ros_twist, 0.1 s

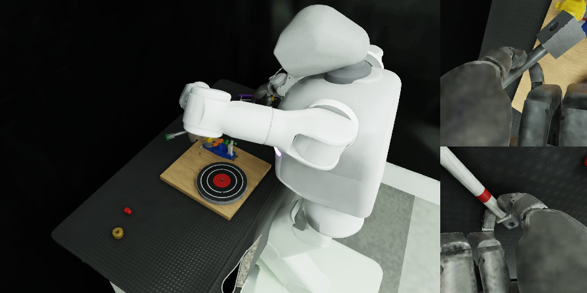R 418 -417 8, 0 2 -100, -90 44 1, 10, tips -39 -87 192, -36 -103 191, -21 -77 97, -3 -80 91, 17 -87 79. L 497 51 199, 45 -61 -65, -57 37 -74, 10, tips -40 91 190, -39 107 190, -20 80 101, 0 82 92, 19 85 84. Camera -75 837 1086, 35 -61 -71, -86 -51 1

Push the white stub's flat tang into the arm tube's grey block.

right_twist: {linear: {x: -0.002, y: 0.004, z: 0.036}, angular: {x: 0.00, y: 0.00, z: 0.00}}
right_gripper: {position: 0.000}
right_thumb: {thumb_x: 0.000, thumb_y: 0.000, thumb_z: 0.000}
right_index: {index_x: 0.000, index_y: 0.000, index_z: 0.000}
right_middle: {middle_x: 0.000, middle_y: 0.000, middle_z: 0.000}
right_ring: {ring_x: 0.000, ring_y: 0.000, ring_z: 0.000}
right_little: {little_x: 0.000, little_y: 0.000, little_z: 0.000}
left_twist: {linear: {x: 0.000, y: 0.000, z: 0.000}, angular: {x: 0.00, y: 0.00, z: 0.00}}
left_gripper: {position: 0.000}
left_thumb: {thumb_x: 0.000, thumb_y: 0.000, thumb_z: 0.000}
left_index: {index_x: 0.000, index_y: 0.000, index_z: 0.000}
left_middle: {middle_x: 0.000, middle_y: 0.000, middle_z: 0.000}
left_ring: {ring_x: 0.000, ring_y: 0.000, ring_z: 0.000}
left_little: {little_x: 0.000, little_y: 0.000, little_z: 0.000}
